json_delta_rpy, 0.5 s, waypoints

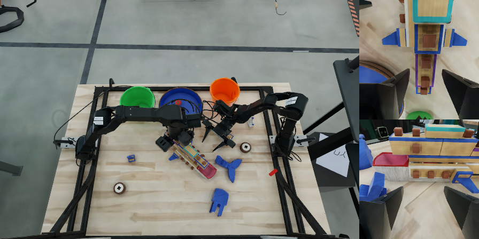R 27 -121 46, -64 64 -42, 70 72 3, 63. L 49 41 92, 1 2 -100, -72 69 1, 49. Camera -297 9 1021, 43 1 -90, -1 -100 -2

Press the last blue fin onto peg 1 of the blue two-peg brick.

{"right": {"position": {"x": -0.1, "y": 0.0, "z": -0.1}, "rotation": {"roll": -0.1, "pitch": 0.0, "yaw": 0.0}}, "left": {"position": {"x": 0.4, "y": -0.2, "z": 15.0}, "rotation": {"roll": -0.3, "pitch": 0.0, "yaw": -0.1}, "grip": 0.62}}
